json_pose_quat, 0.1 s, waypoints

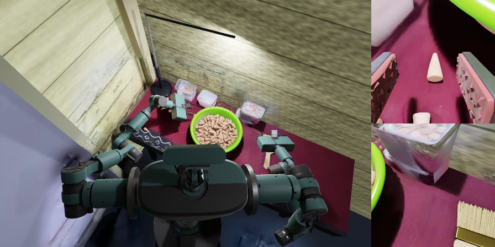R 332 -418 187, 82 1 -58, -1 -100 -2, 86. L 547 -35 66, 13 -75 -65, -99 -7 -11, 36. Camera -137 31 1237, 45 -2 -89, -3 -100 1
{"right": {"position": [0.332, -0.418, 0.187], "rotation": [0.008, -0.888, 0.010, -0.459], "gripper": 0.086}, "left": {"position": [0.547, -0.035, 0.066], "rotation": [0.245, 0.649, -0.636, 0.338], "gripper": 0.036}}

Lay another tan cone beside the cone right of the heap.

{"left": {"position": [0.546, -0.022, 0.080], "rotation": [0.244, 0.649, -0.636, 0.338], "gripper": 0.041}}
